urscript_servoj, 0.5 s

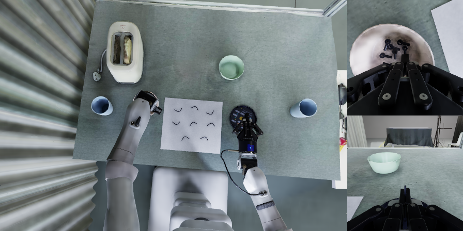R joints -6 -4 24 -71 74 20 -10, 467 -178 60, 99 -2 -17, -2 -100 0, 4. L joints -52 14 -52 -33 -45 -12 -67, 487 255 17, 4 4 -100, -43 -90 -5, 3. Camera 298 130 1049, 15 1 -99, 6 -100 0
servoj([-0.0962, -0.0650, 0.4219, -1.2457, 1.2938, 0.3501, -0.1802]) # right
rq_move(244) # right
servoj([-0.9011, 0.2399, -0.9085, -0.5681, -0.7851, -0.2132, -1.1658]) # left
rq_move(245) # left

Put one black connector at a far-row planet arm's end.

rq_move(255) # right
servoj([-0.8898, 0.2933, -0.8894, -0.7166, -0.7654, -0.1617, -1.2595]) # left
rq_move(255) # left
